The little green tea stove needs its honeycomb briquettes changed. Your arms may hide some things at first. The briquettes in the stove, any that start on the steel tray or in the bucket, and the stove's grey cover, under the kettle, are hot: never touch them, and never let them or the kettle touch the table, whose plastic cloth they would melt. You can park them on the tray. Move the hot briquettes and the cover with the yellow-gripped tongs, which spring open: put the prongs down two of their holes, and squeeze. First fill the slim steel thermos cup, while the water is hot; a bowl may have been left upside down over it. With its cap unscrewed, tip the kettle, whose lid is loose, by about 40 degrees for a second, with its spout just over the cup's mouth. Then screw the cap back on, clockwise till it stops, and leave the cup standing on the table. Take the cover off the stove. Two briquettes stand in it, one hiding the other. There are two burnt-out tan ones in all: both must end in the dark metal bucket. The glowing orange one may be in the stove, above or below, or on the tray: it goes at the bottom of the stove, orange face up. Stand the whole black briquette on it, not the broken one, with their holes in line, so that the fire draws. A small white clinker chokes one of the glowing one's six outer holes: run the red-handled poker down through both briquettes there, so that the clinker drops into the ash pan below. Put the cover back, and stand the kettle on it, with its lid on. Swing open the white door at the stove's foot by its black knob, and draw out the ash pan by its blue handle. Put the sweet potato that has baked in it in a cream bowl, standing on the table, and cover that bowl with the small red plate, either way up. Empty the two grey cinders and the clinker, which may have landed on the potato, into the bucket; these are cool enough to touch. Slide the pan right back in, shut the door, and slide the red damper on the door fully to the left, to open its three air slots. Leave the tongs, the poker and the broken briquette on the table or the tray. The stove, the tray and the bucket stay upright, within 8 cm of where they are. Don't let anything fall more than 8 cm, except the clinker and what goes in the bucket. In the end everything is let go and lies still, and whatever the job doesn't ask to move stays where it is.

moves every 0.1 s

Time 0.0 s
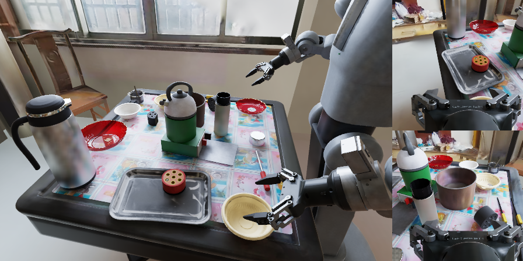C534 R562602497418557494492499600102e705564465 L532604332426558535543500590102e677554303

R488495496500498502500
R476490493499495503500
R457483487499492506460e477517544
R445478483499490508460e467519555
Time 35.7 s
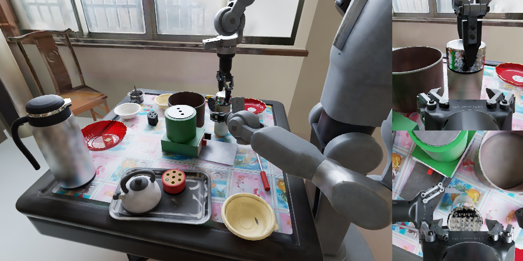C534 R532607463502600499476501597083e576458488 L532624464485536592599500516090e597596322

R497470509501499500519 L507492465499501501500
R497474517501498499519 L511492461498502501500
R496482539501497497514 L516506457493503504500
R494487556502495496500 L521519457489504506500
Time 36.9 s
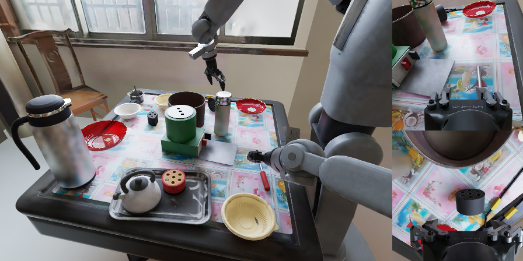C534 R531622514528595516446502584101e562477487 L559638402486564575598522500047e614560273

R496533516503494495500 L526505452493503503486
R498523510502496496500e491526504 L523504460495502503494
R497511506e498513506 L517503472496502502500
R499505500 L512502481497502501500
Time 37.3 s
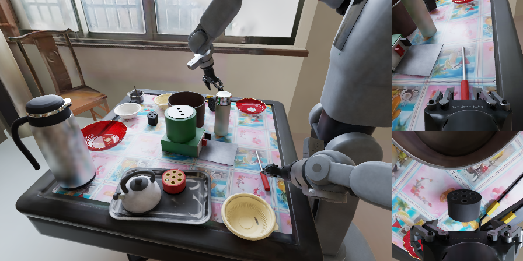C534 R530630518531593520442502581101e557487487 L566640388485569571597525496038e614543264

L505499492
L504501498
L502500501
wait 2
R500511500
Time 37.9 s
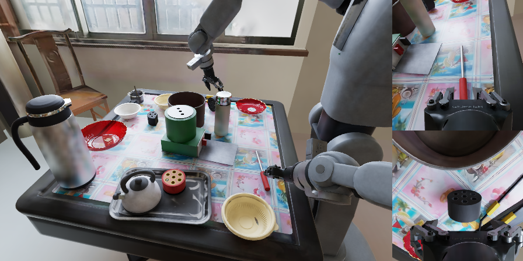C534 R530631518531593520442502581101e557488488 L567640386485569570596526495038e613540263

R500522501
R502531499
R501533499
R500527499
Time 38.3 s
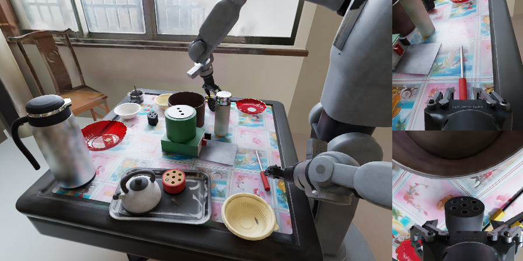C534 R530642518531593520442502581101e555496488 L567640386485569570596526494038e613540263

R500520499
R499510500500500501460
R499504499500500501460
R500501499500500500460
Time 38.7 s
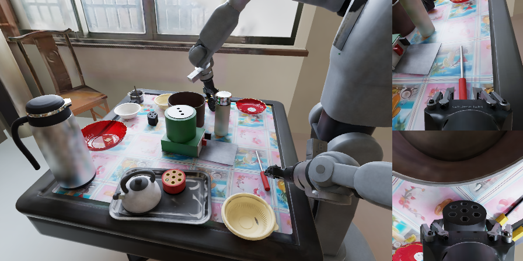C534 R530645518530593520442501581079e555500489 L567640386485569570596526494038e613540263

R500500499500500500460
R500500499500500500460
R500500499500500500460
R500489499499500501490
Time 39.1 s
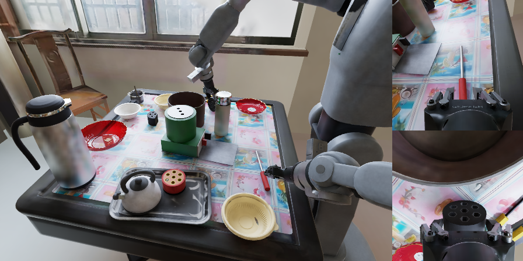C534 R531645518531593520442502581080e556498490 L567640386485569570596526494038e613540263

R500478498499500503490
R497477496495503512490
R498482492492505520490
R505488488488508527490
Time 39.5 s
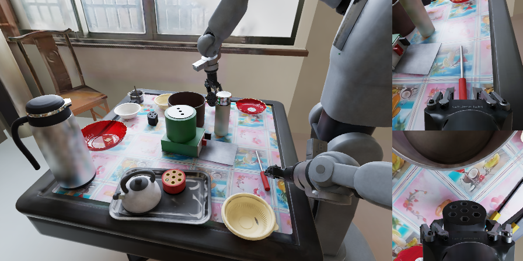C534 R528638517509599512445495584080e565486499 L567640386485569570596526494038e613540263

R505492481485508532490
R508495480484509533490
R508497480484509533490
R508501481484510533490e576530561
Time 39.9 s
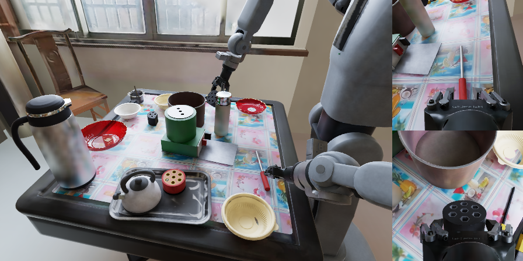C534 R526635511461592494459489591080e590483522 L567640386485569570596526494038e613540263

R508503482484510533490e575548555
R506506482484510533490
R506508484484510533490
R507513487486509530490e526573515
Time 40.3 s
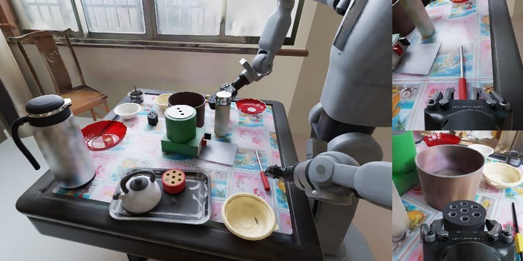C534 R526635503421558484475494597080e611506537 L567640386485569570596526494038e613540263

R508518491488508527490e532582509
R505522496491506518490
R504527501495505511490
R502524504498503505490
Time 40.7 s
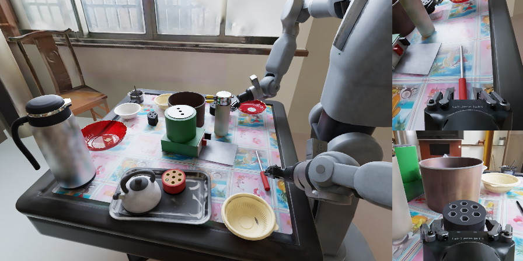C534 R527643500408537484482499598080e622531539 L567640386485569570596526494038e613540263

R502521504
R500511502
R500503499
hold
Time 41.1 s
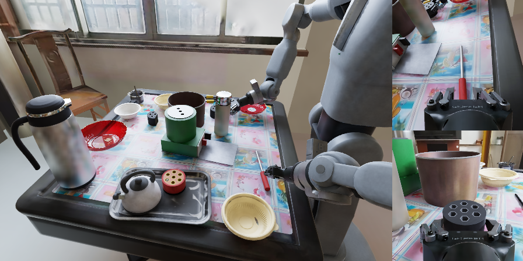C534 R528647501408536485483499599080e625537538 L567640386485569570596526494038e613540263

hold
R499499499500500500523
R499499499500500500523
R499499499500500500521
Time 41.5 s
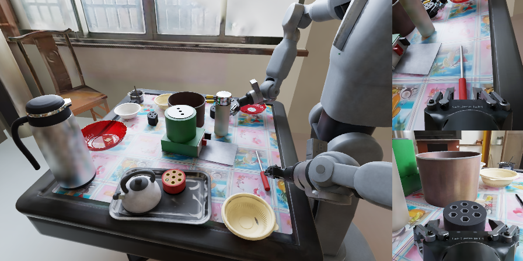C534 R528647501408537485483499599097e625537538 L567640386485569570596526494038e613540263

R500500500500500500507
hold
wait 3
R502488501
R504477501
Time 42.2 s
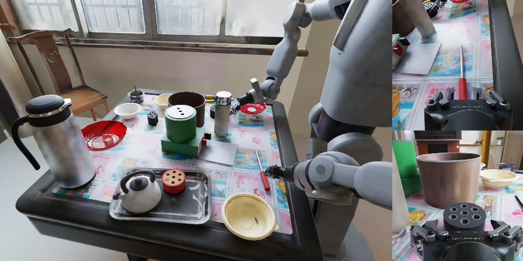C534 R528644501408537485483499599101e627535538 L567640386485569570596526494038e613540263

R505471504
R505471506499501499500e533481504
R503480520500502497500e532483503
R501488532500504496500
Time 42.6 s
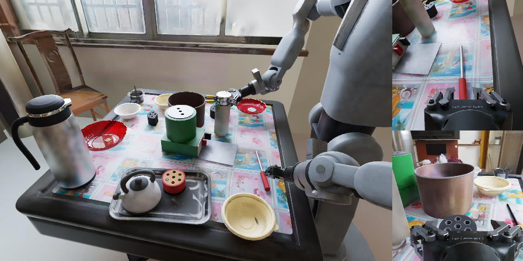C534 R530635506409539486485500599101e637527540 L567640386485569570596526494038e613540263

R499498548501506493500
R497501558501506491500
R496506564502506492487
R496511563502506492487
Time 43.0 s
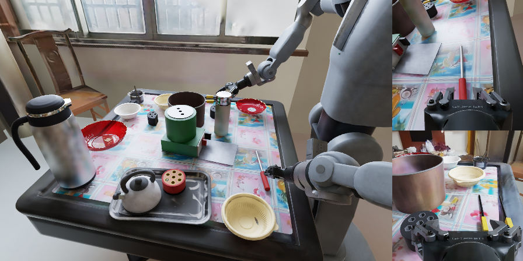C534 R529638528414551494493501600095e642523540 L567640386485569570596526494038e613540263

R498515552502506493490
R497512544502505495500e500507499
R498511528501502496500e500507499
R500508521500502497500
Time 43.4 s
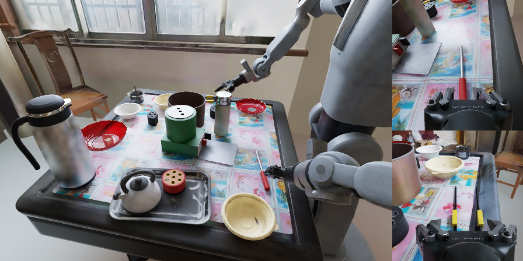C534 R528642543417556499499499600089e641524540 L567640386485569570596526494038e613540263

R501506509
R500502503
hold
hold
R491508499
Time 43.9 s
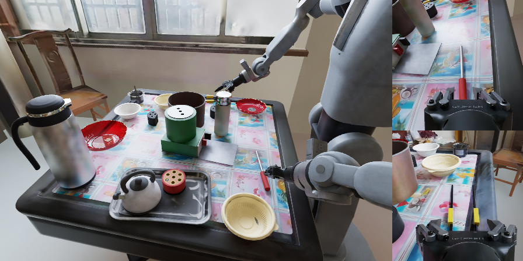C534 R528643545418557500499500600089e640525540 L567640386485569570596526494038e613540263

R483514499
R478517498
R479517501
R483515501
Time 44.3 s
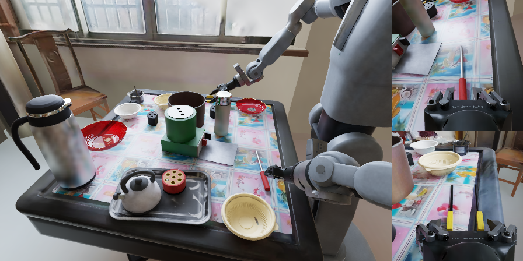C534 R519649545418557499499500600089e633531540 L567640386485569570596526494038e613540263

R486512501
R493507501501500499471
R498503500501500500471
R500500501500500500479
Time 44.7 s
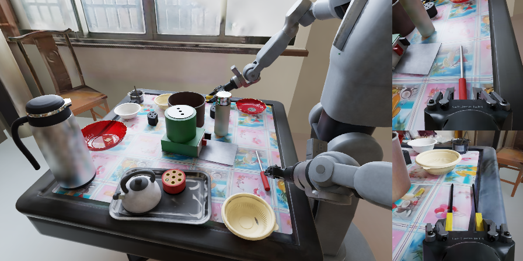C534 R517651545418557500499499600064e630533539 L567640386485569570596526494038e613540263

R501501500500500500494
hold
hold
hold
R501487499
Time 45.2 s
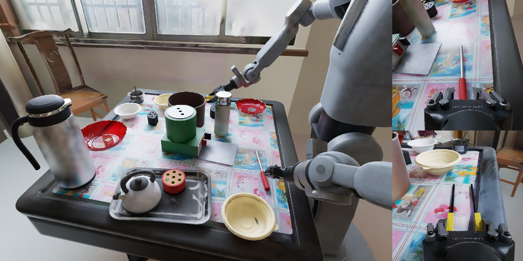C534 R517651545418558500499499600062e631532539 L567640386485569570596526494038e613540263

R500472499
R493453497504497501500
R486443491508494503500
R474445480516488506500
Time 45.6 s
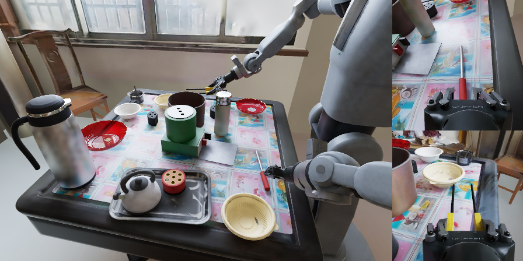C534 R515634543418557500492489599062e638525540 L567640386485569570596526494038e613540263

R467453471522483507500e507497500
R460456462527478507500e499503500
R458457461531476508500
R458457456533475508500
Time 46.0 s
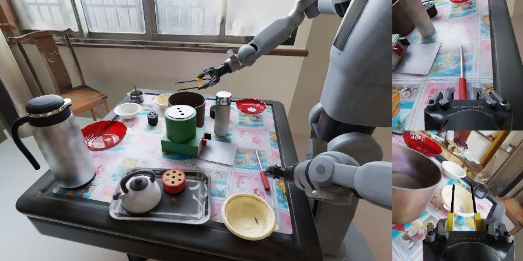C534 R502620531414550496469453583062e638525540 L567640386485569570596526494038e613540263

R459456453533474508500
R463455450535472507500
R467457449537472506500
R472457445537471506500
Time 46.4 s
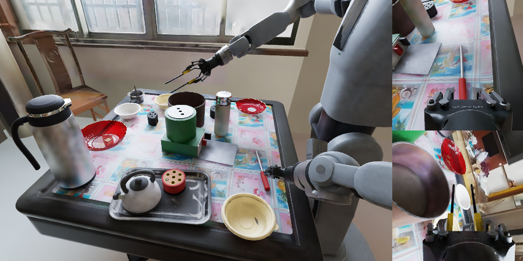C534 R487603509413548485450416522062e630524540 L567640386485569570596526494038e613540263

R476459442538470505500e481502499
R480460442539470505500e479502498
R481459440538470505500
R487462437537468503500
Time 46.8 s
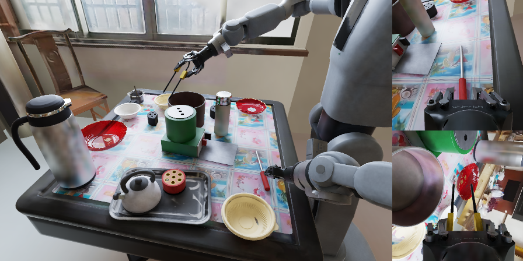C534 R481590486420555477461422452062e620524539 L567640386485569570596526494038e613540263

R491462436537467503500
R498467437537466502500
R502469435536464500500e456490488
R506472438533465499500e454489485
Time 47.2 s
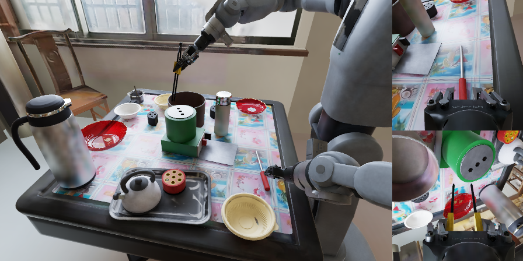C534 R482579461434569472498461408062e604518536 L567640386485569570596526494038e613540263

R508472440530467499500
R509478451526472498500
R507482458522477499500
R504492473516484499500
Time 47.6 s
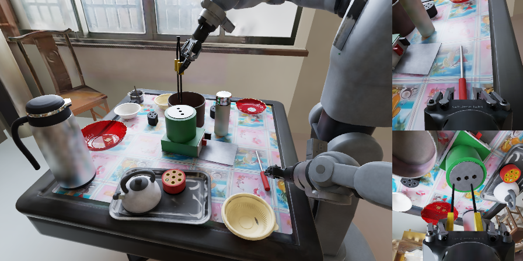C534 R486573443446580475533494406062e588511528 L567640386485569570596526494038e613540263

R503499479511488499500e480472485
R500509491506494500500e490476491
R499513498503498501500
R500511502
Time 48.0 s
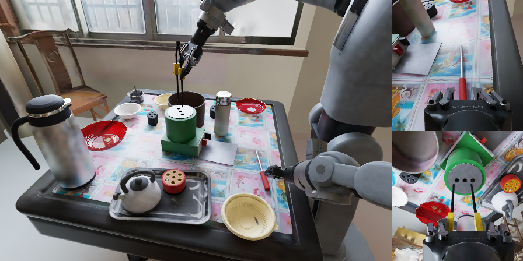C534 R487576439448582478541501409062e583504525 L567640386485569570596526494038e613540263

R501504499e500496499
Re500495499
hold
hold
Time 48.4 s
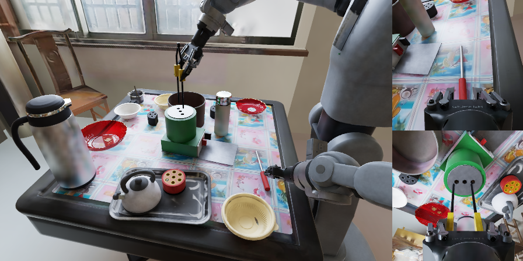C534 R487576439448583478541501409062e583504524 L567640386485569570596526494038e613540263

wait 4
R499504497499499500500
R498509494498498500500
R499513497e498491497
R500513501e498485496
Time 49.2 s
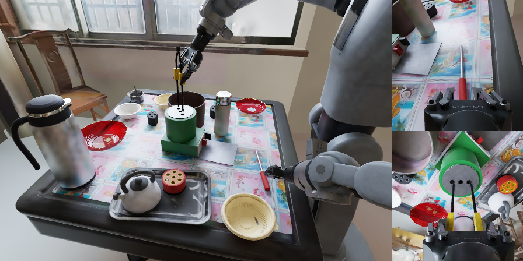C534 R487580437449582474543499410062e583503524 L567640386485569570596526494038e613540263

R499510503
R499510502
R500511501
R500512501e497489496
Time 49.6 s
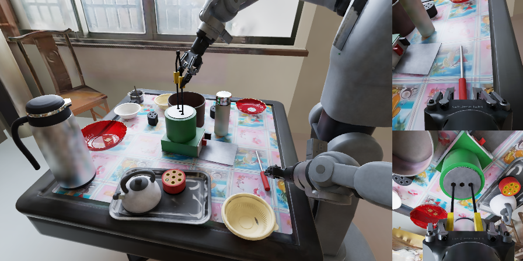C534 R486583437448582475543499410062e582501523 L567640386485569570596526494038e613540263

R500508501500500500483e498487496
R500502503501500500483
R500500502501500500486
R499500501500500500487
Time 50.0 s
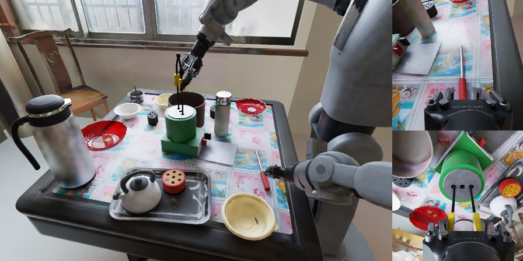C534 R487585437449582475543499410059e582498522 L567640386485569570596526494038e613540263

R499500501500500500487
R499488500
R499476500
R498472490500499502490
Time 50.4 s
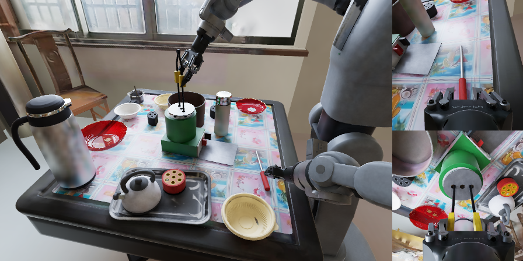C534 R487580437449582475543499410059e581496521 L567640386485569570596526494038e613540263

R499476480500497502490e494477489
R505488460500493500490e483478479
R505494447501491501490
R507501437500489501490
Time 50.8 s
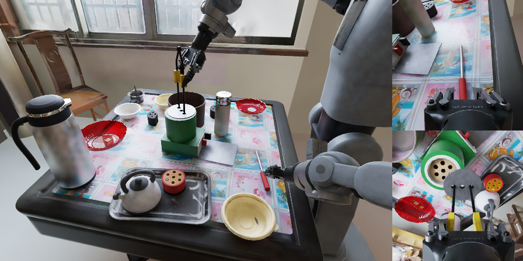C534 R489576423451582471550499413059e576489515 L567640386485569570596526494038e613540263

R506503434500488501490
R507509434500487500490
R507513434500486500490
R506520436500484500490e471506460
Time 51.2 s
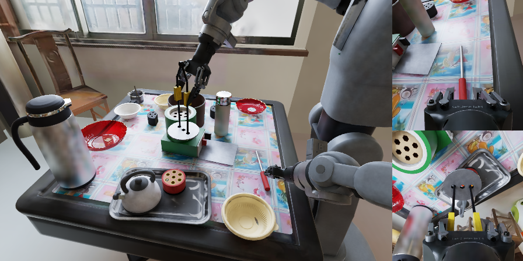C534 R493580393458582461568500426059e563491499 L567640386485569570596526494038e613540263

R506524438500483500490e473509459
R505529442500482500490
R505532443500482500490
R504534450500484500490
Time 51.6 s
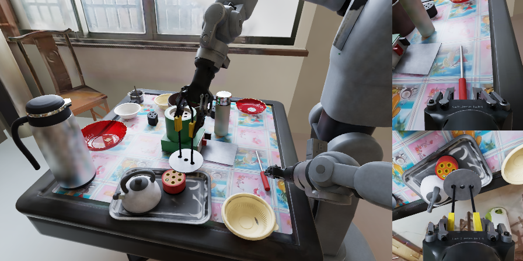C534 R496591369470582451585500447059e553497483 L567640386485569570596526494038e613540263

R504533454500485500490
R501536470500491500490
R499538482500495500490
R499533494
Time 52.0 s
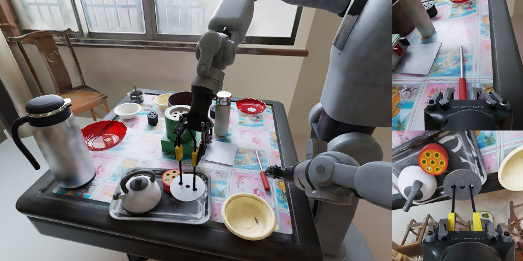C534 R498605357476582448591500459059e549505473 L567640386485569570596526494038e613540263

R498523498e498525500
R498511500e500518504
R499503500
R497498500
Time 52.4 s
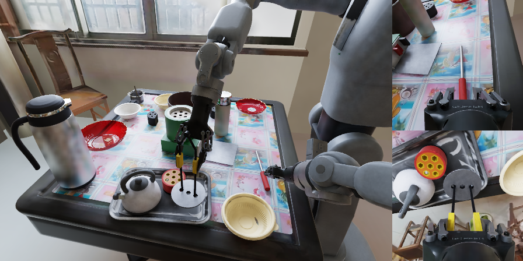C534 R498610357477582448591500459059e548510472 L567640386485569570596526494038e613540263

R497498500
R498499500
R498499500
R498499500
R498499500
R498499500
R498499500
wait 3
R501507501
R502515502
R502524502
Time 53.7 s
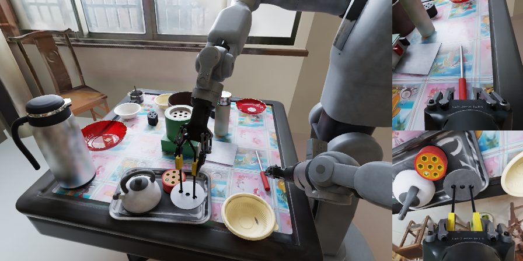C534 R498613357476582447591500459059e548513472 L567640386485569570596526494038e613540263

R501527502e500525501
R502523500e501525501
R503517499
R500508499
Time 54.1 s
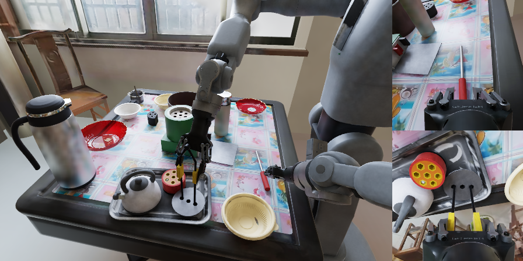C534 R498621358476582448591500459059e548520472 L567640386485569570596526494038e613540263

R500503499
R501501499
hold
hold
R502501499
R502501499
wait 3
R501500499500500500514
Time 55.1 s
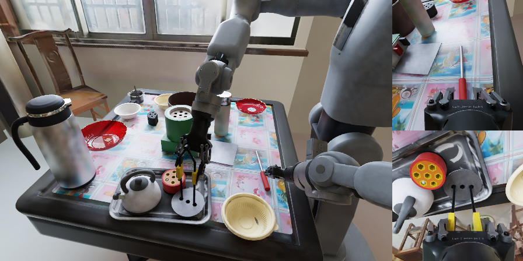C534 R498621358476582448591500458059e548520472 L567640386485569570596526494038e613540263

hold
hold
R501500500500500500491
R501500500500500500489
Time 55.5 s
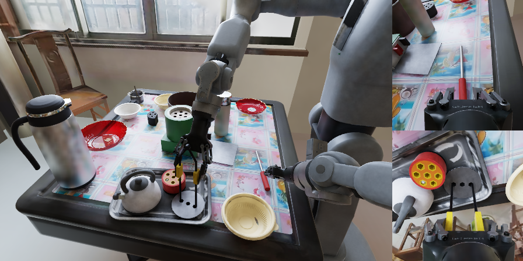C534 R498621358476582448591500459066e548520472 L567640386485569570596526494038e613540263

R500500500500500500491
hold
hold
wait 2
R500487501
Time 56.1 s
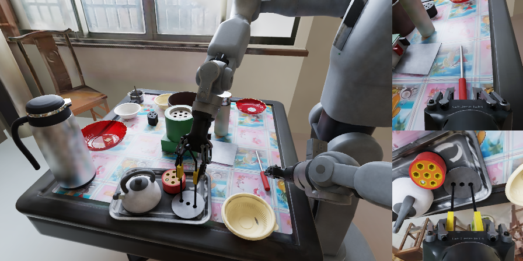C534 R498621358476582448591500459062e548519472 L567640386485569570596526494038e613540263

R500474501
R497460501
R497456501
R497458513
